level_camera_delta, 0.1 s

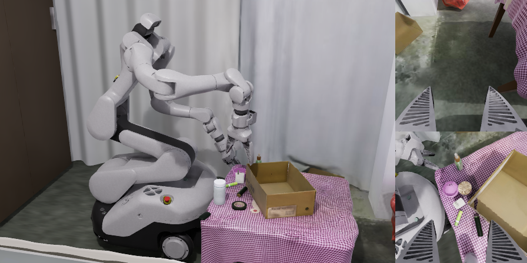R 185 721 1647, 3 96 27, 75 16 -64, 119. L 245 1021 2075, 49 86 -11, -25 2 -97, 119. Base. Camera 878, 0 34 94, 100 0 0

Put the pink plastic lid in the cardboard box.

R518496557490474491500 L500500500 B500500501
